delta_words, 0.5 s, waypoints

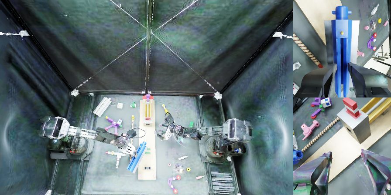R 109 1108 312, -79 55 27, 52 37 77, 50. L -54 1099 139, 55 80 -26, 69 -60 -40, 21. Camera 1216, 2 89 45, 100 -2 0

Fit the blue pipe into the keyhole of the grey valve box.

R right 11 down 13 near 4 tipaway 8 tipleft 2 open 1 L right 19 down 12 away 28 tipnear 2 ccw 9 tipright 2 close 21
